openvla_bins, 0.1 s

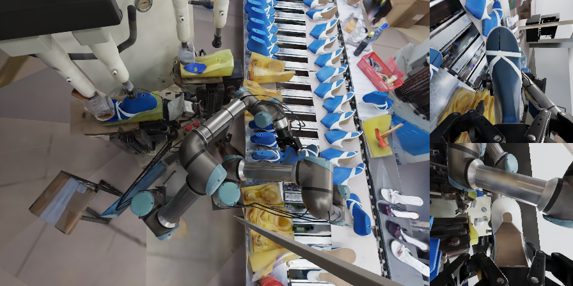R 454 101 1101, -62 -67 -41, 47 10 -88, 72. L 417 62 1086, 42 88 23, 40 5 -92, 87. Camera 1347, 5 -28 -96

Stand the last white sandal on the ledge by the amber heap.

128 128 128 128 128 128 94 128 128 128 128 128 128 134
